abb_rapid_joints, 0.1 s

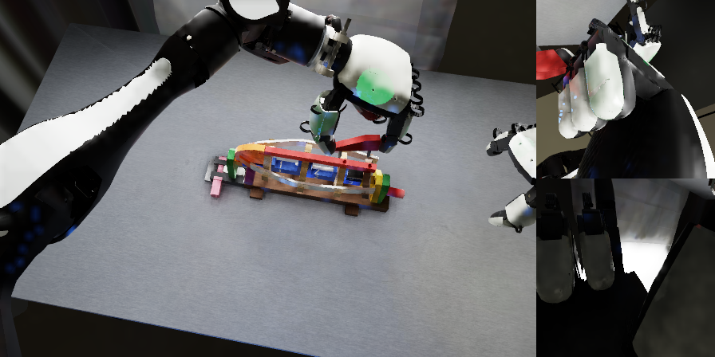R joints -38 -39 60 -170 -20 118, 464 -303 140, 12 51 -85, -98 -5 -17, 89, tips 35 133 69, 38 18 82, 24 77 -1, 40 74 -13, 55 71 -26. L joints -3 -94 108 117 -63 -49, 452 -68 225, -51 -12 -85, 13 -99 6, 58, tips 18 -113 85, 20 -32 92, 15 -74 14, 32 -73 3, 49 -72 -7. Camera 152 16 750, 40 6 -92, 14 -99 0
T_ROB_R: MoveAbsJ [-37.8,-39.4,59.7,-170.0,-19.7,118.2], vmax, fine, tool0;
T_ROB_R: g_MoveTo 89.3;
T_ROB_R: Set_thumb [35.0,133.2,69.0];
T_ROB_R: Set_index [38.0,18.2,82.2];
T_ROB_R: Set_middle [23.9,77.0,-0.6];
T_ROB_R: Set_ring [39.7,74.1,-13.3];
T_ROB_R: Set_little [54.9,71.3,-26.0];
T_ROB_L: MoveAbsJ [-2.7,-94.2,107.9,116.5,-63.1,-49.2], vmax, fine, tool0;
T_ROB_L: g_MoveTo 57.7;
T_ROB_L: Set_thumb [17.6,-112.9,84.8];
T_ROB_L: Set_index [20.2,-31.7,92.0];
T_ROB_L: Set_middle [15.5,-73.6,13.5];
T_ROB_L: Set_ring [31.9,-73.4,2.7];
T_ROB_L: Set_little [49.1,-72.4,-6.8];

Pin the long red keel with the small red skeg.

T_ROB_R: g_MoveTo 94.4;
T_ROB_R: Set_thumb [35.1,132.8,69.0];
T_ROB_R: Set_index [38.2,18.6,82.2];
T_ROB_R: Set_ring [39.6,74.1,-13.4];
T_ROB_R: Set_little [54.8,71.2,-26.0];
T_ROB_L: MoveAbsJ [-1.9,-96.1,106.1,119.1,-62.1,-39.9], vmax, fine, tool0;
T_ROB_L: g_MoveTo 14.1;
T_ROB_L: Set_thumb [17.6,-113.0,84.8];
T_ROB_L: Set_ring [32.0,-73.4,2.8];
